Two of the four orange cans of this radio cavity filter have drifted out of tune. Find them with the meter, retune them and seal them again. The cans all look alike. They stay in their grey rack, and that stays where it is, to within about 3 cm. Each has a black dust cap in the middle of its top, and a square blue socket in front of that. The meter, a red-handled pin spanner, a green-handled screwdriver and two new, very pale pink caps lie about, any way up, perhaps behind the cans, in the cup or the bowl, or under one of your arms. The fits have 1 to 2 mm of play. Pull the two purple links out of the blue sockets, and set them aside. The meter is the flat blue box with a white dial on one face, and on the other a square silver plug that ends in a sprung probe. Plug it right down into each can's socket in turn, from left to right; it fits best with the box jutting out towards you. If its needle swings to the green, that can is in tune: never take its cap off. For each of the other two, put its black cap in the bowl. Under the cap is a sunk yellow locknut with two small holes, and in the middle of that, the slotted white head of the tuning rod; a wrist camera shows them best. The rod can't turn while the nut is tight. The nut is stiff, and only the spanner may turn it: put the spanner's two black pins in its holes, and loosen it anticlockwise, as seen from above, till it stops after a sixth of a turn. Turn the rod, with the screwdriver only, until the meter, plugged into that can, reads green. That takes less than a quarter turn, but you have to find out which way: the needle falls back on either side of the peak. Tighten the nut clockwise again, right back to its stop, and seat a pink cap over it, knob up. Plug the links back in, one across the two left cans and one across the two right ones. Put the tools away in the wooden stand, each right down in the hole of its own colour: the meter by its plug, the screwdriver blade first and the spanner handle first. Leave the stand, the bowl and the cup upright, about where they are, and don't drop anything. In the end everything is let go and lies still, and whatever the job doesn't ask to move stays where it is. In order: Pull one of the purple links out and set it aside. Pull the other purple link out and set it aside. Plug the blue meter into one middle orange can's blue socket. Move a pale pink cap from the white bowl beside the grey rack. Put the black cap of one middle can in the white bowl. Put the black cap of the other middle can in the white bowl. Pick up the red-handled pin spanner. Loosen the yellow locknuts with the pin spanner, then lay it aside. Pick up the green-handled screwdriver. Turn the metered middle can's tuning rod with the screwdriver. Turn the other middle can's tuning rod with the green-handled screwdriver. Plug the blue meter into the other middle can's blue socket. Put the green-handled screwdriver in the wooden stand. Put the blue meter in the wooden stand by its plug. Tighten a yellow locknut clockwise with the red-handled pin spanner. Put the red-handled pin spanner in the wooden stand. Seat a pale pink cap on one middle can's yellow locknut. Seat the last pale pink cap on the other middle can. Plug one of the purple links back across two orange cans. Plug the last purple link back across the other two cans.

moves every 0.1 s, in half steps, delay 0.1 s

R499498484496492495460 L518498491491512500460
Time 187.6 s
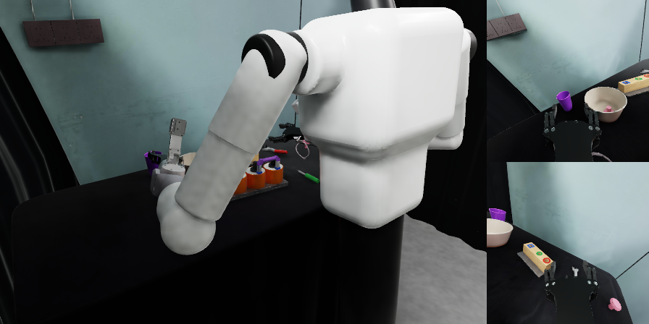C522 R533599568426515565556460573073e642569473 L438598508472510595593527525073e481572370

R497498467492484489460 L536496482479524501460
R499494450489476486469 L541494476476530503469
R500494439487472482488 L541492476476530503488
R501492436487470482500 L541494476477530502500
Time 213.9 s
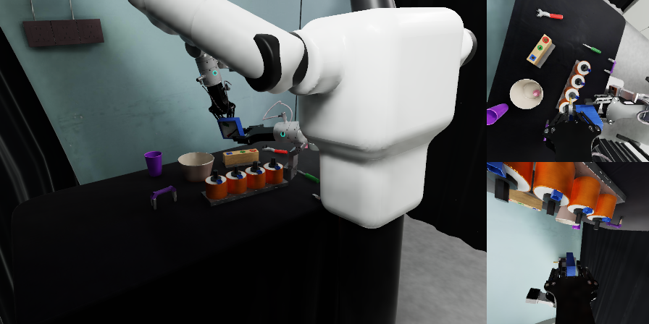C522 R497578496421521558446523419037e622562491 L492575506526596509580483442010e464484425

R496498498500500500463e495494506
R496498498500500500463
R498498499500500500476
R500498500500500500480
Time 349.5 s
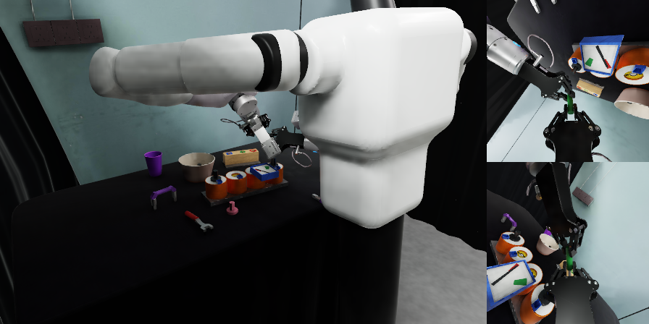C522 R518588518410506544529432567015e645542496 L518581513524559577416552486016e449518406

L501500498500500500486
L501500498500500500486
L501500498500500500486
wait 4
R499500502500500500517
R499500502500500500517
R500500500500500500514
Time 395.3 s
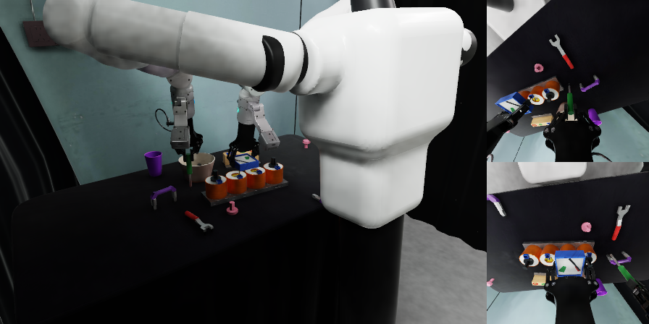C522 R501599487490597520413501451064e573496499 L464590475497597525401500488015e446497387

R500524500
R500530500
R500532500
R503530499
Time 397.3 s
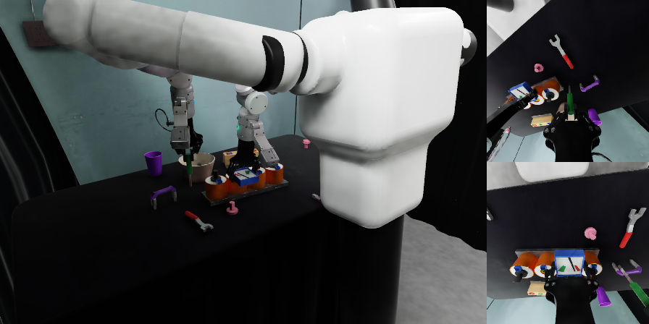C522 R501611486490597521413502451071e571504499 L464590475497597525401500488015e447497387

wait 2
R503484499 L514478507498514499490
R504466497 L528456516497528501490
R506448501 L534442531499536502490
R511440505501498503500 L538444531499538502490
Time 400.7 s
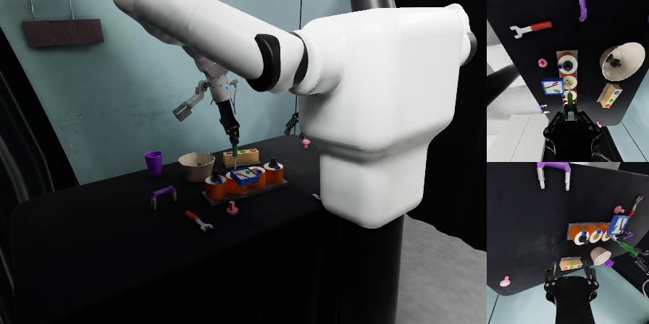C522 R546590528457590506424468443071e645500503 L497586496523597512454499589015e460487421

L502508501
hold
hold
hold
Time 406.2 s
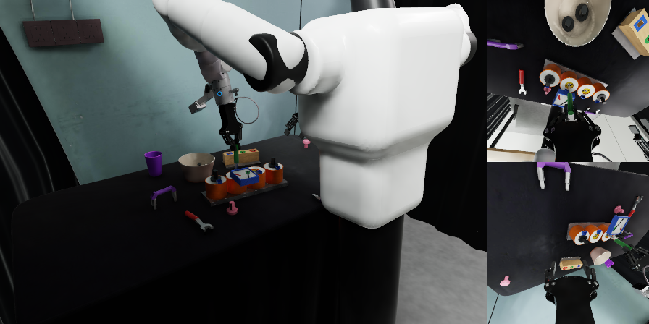C522 R546590528457590506424468443071e645500503 L498591496521597485558500581015e474489437

L496498503
L497498501
hold
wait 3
R489498495495510504460 L500500500500490500490
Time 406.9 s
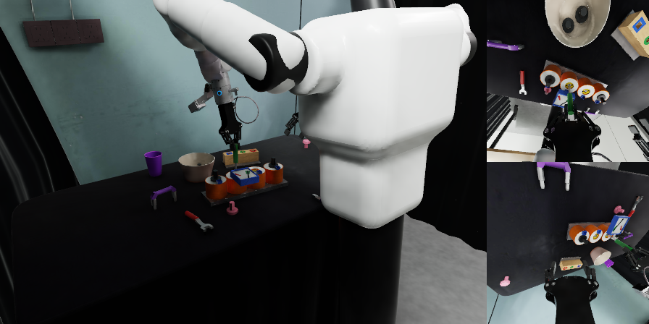C522 R546590528457590506424468443071e645500503 L497590496521597485558500581015e474489437

R480496490488520510460 L500500500500482500490
R474498485483526512473 L501494498500482500490
R472498484481530511492 L501488498500482500490
R472498481478528511500 L501470498501490498490
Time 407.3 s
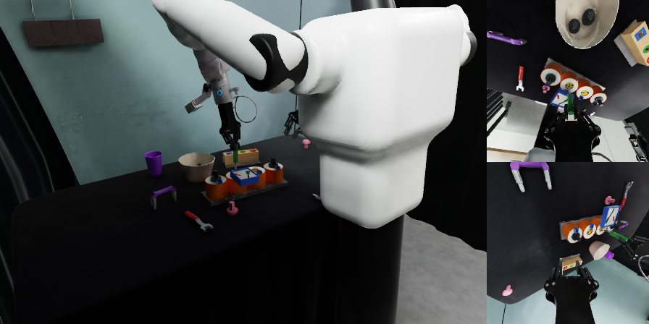C522 R541589526451587505418456463033e645501503 L497589497522597488547500588015e473487435

R469498482478528511500 L499454497
R468498484480530512500 L494452504503504495490
R469498482478528511500 L488458510507510490490
R471498478477526511500 L473482518511514483490
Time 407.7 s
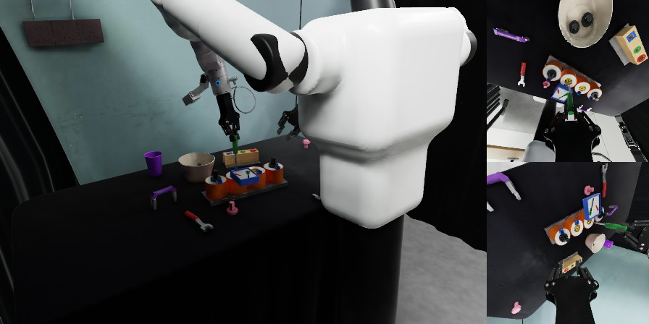C522 R535588523445583504417446486033e644502504 L497582497525596489548497588015e471485433

R469496482478526511500 L466502523515520479490
R469496482478526513500 L462514521514520476490
R470498480476526512500 L467514521515520474490
R469498482475526510500 L471512517512514481490
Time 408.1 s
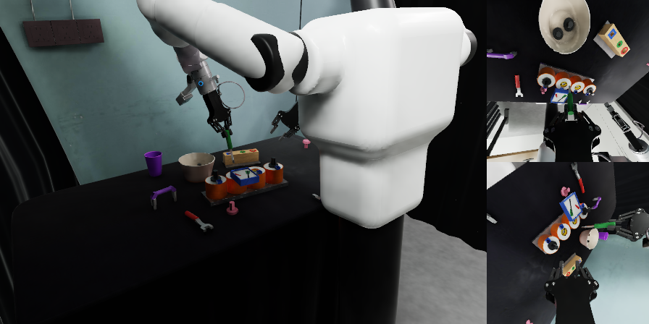C522 R528587519437577502424437516033e642505505 L490581502540591495561477576015e467491432

R467498481474526511500 L481510511506508488490e498528508
R469496482474526511500e495524504 L493506505504504493490
R472498481475524510500 L497506501
R470498480474524511500 L501504498
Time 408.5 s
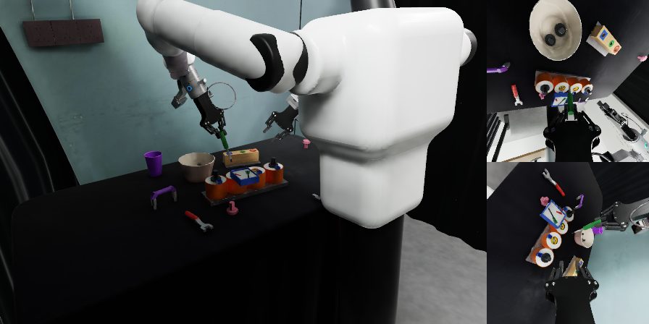C522 R521586516431572501435437542033e641508506 L487582504545589497561471573015e466496432

R470498480472524511500
R470498480472524511500
R467498481472524511500
R470498480470522510500
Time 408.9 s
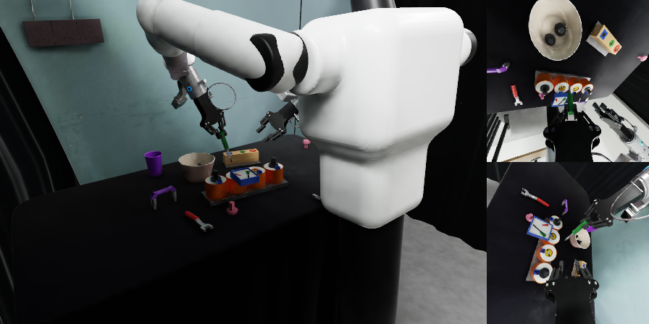C522 R515585514426567500448442563033e639511506 L487582504545589497562471573015e466496432

R470498480470520510500
R470498485472522511500
R470498485470522510500
R472498481470520511500
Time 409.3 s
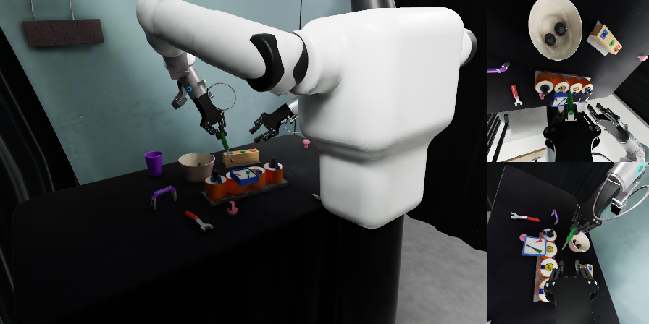C522 R509584510420561499464454582033e637515507 L487582504545589497562471573015e466496432

R471498483470520511500
R471500483469520509500
R468498484469518509500
R468502484473516509500
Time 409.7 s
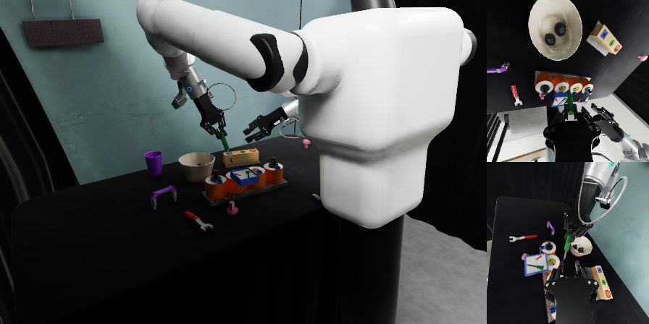C522 R503584508416554499481473594033e634520508 L487582504545589497562471573015e466496432

R471506487478512507500
R475506487484508505500
R485502495492504503500
R487504495e492518498
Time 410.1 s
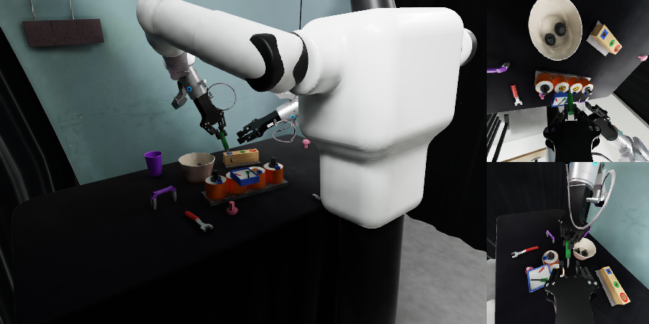C522 R497584505413550498490486599033e631524508 L487582504545589497562471573015e466496432

R487506500e489516499
R487510495
R487508495498500499500
R486508497
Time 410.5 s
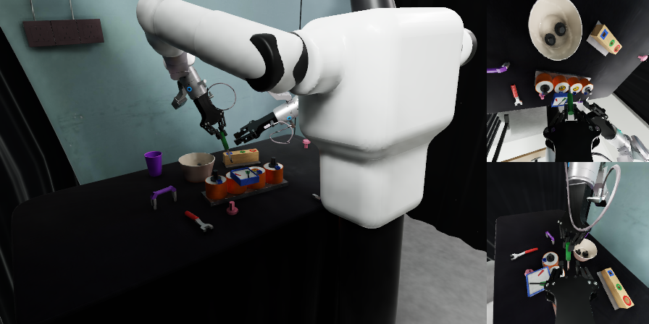C522 R495585505413550498490486599033e629526508 L487582504545589497562471573015e466496432

R489508499
R494504499
hold
hold
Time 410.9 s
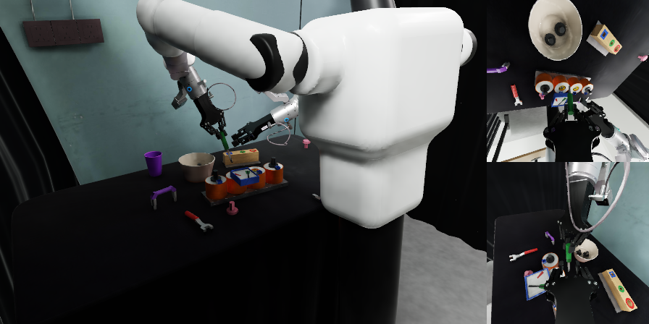C522 R493586505413550498490487599033e626527509 L487582504545589497562471573015e466496432

hold
R487508498
R476516499500498500500
R481512497
R486512497
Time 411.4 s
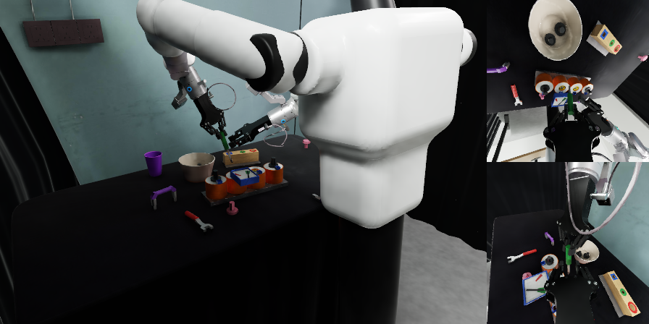C522 R491588506413550498490487599033e624528509 L487582504545589497562471573015e466496432

R484512496
R484512496498498499500
R486510497
R487510498
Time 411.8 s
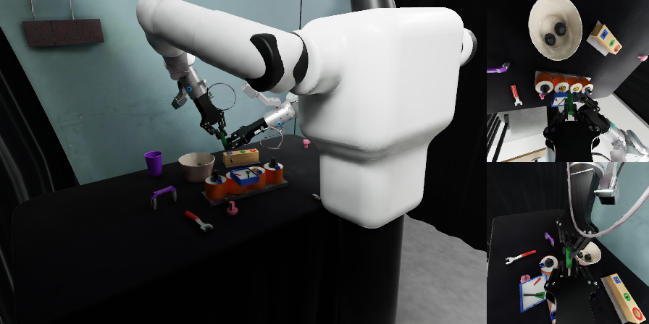C522 R487590505413550497489487599033e621530509 L487582504545589497562471573015e466496432

R490508497
R492506498
R490508497
R493506496
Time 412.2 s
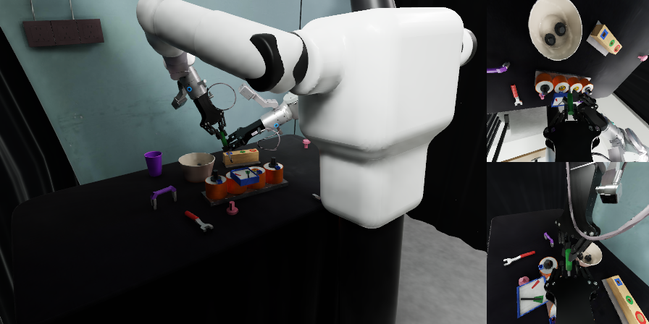C522 R485591505413550497489487599033e619530509 L487582504545589497562471573015e466496432

R497502496
R501502498500498500467
R501502498500498500467
R500502500500498500481
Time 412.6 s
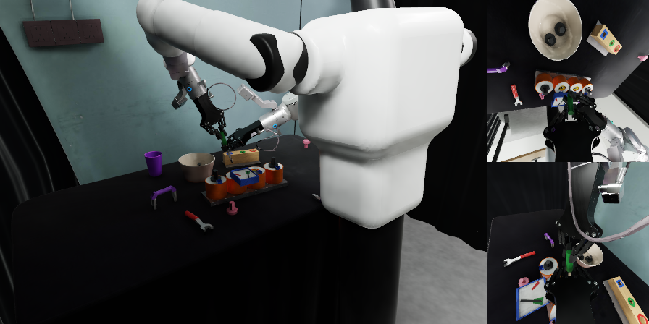C522 R485592505413550496489487599015e618531509 L487582504545589497562471573015e466496432

R500502500500500500486
R500502500500500500486
R500500500500500500486
R500500500
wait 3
L500500500500500500517
L500500500500500500517
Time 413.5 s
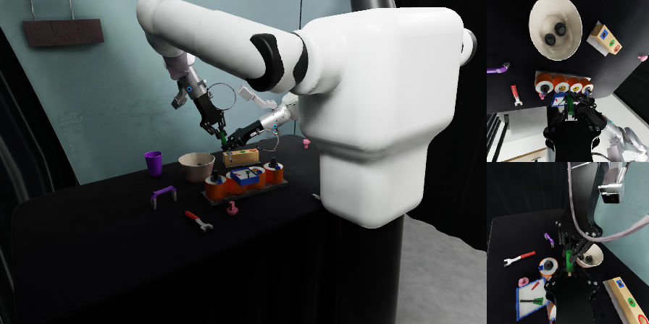C522 R485592505413550496489487599015e618531509 L487582504545589497562471573016e466496432

L500500500500500500514
hold
hold
hold
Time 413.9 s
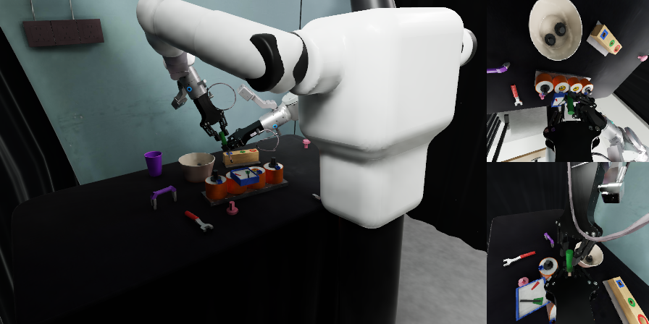C522 R485592505413550496489487599015e618531509 L487582504545589497562471573030e466496432

hold
L493484501
L484468501
L473456504499494502500
L470452505497490501500
R508502529500504504490 L480470503496482500500
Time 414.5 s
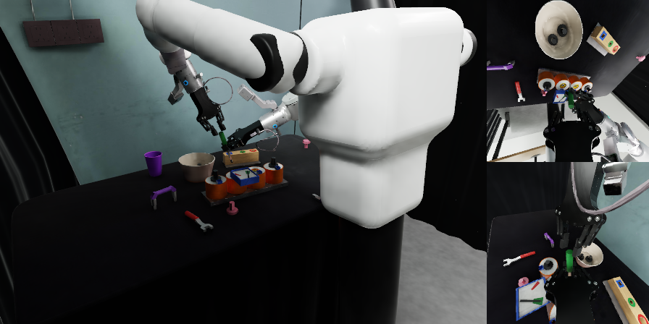C522 R485592505413550496489487599015e618531509 L484575503546589496560473576030e466494431

R515504559498508508490 L487490503495476502500
R520508580497512510490 L493498496493478501500
R514506552497510505490 L496498498496488500500
R513508549497510505490 L496500498496486500500
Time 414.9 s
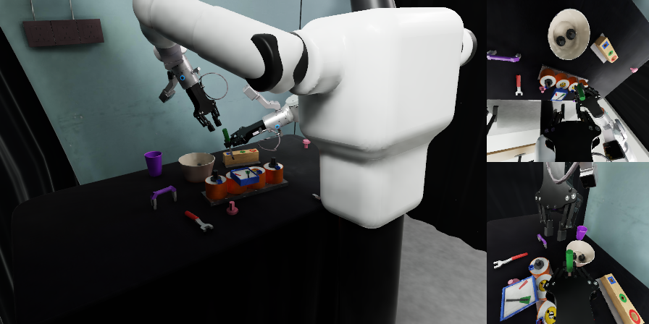C522 R487592515411545500494488599015e620532509 L482574504546589499549476584030e465493430

R514504561497510510490 L495502497494480499500
R520508580497512510490 L493502496494476499500
R515506555497508505490 L495500497496484500500
R515506555497510505490 L497498496496486500500
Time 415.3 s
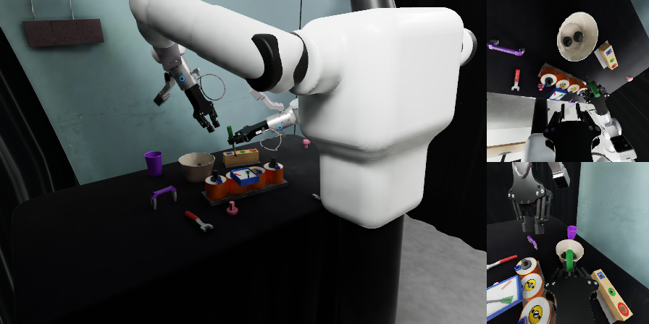C522 R490594528408539505501490600015e622534508 L481575503546589502536480591030e464492428

R515504564497510510490 L496500498494480499500
R519508577496512512490 L495502497494476499500e484504483
R513506554496510507490 L495500497496484500500e485508486
R512506551497510505490 L501498498495484497500
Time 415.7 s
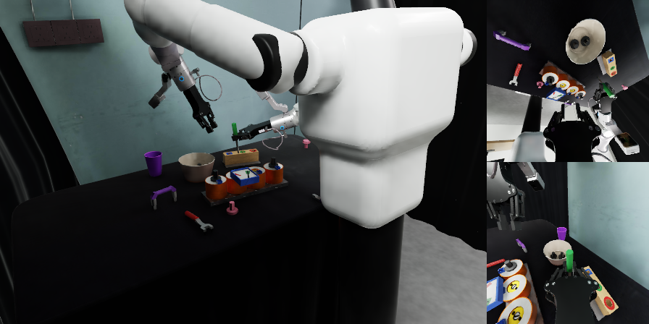C522 R492594539406534510508493599015e622536507 L480575503545589504524483596030e462491426

R512502560497510510490 L499502497492480498500
R518506574497512510490e491526491 L496504495492478498500
R512506551497508505490 L496500498496486498500
R510508550496508507490 L497500496496484498500
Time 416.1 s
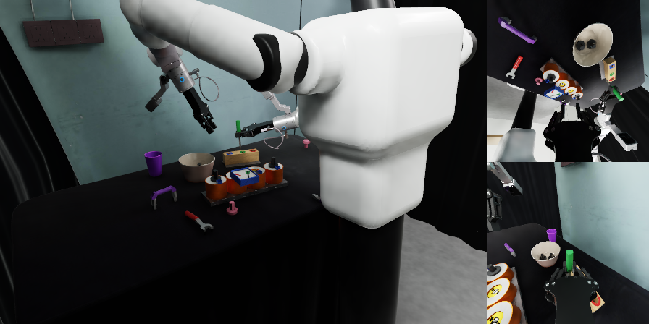C522 R495595550405529515515495599015e620540506 L479576502546589506511488599030e461492424

R511508562496510512490 L495500497494476499500
R517512572497512510490 L493502496492476498500
R510508541497508505490 L496500498496488500500e490510488
R503514515 L495500497494482499500e486510484
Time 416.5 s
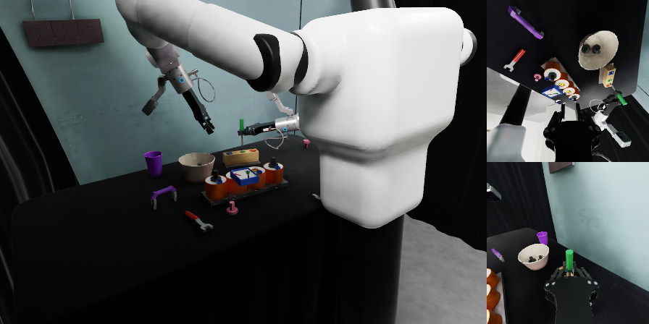C522 R498596562405523520521499598015e617543505 L478576502546589508497492600030e460491422

R501522503 L500502496490468493500
R501518503 L496504495489464495500
R501506503 L492504494488464496500
L492502494489464495500
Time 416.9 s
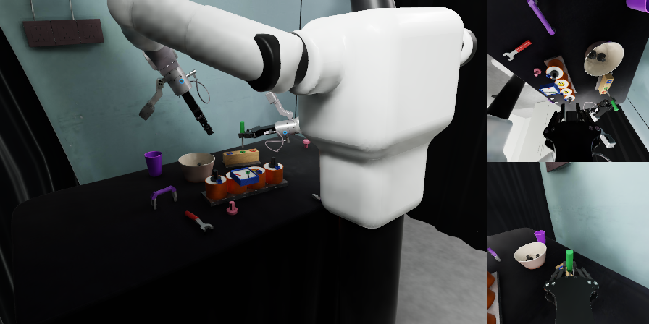C522 R498600563405523521521499598015e615545504 L477577501546588513472501596030e457492419

L492502494488464494500
L492504494488464494500
L491504495489464495500e484512478
L492502494488464494500e483514476
